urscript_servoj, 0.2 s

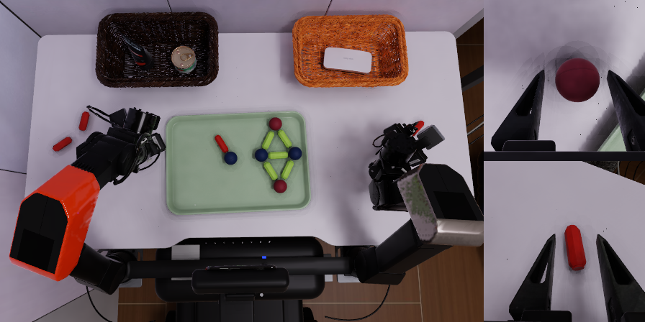R joints -3 112 -15 -71 -41 24, 342 -470 51, 59 -74 -32, -79 -60 -8, 35. L joints -20 107 -61 30 11 -46, 311 249 20, 25 12 -96, 42 -91 0, 54. Camera 145 -2 874, 15 -1 -99, -2 -100 0
servoj([-0.0530, 1.9623, -0.2542, -1.2414, -0.7078, 0.4208]) # right
rq_move(159) # right
servoj([-0.3435, 1.8674, -1.0719, 0.5310, 0.2003, -0.7988]) # left
rq_move(107) # left

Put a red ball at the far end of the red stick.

rq_move(156) # right
rq_move(217) # left
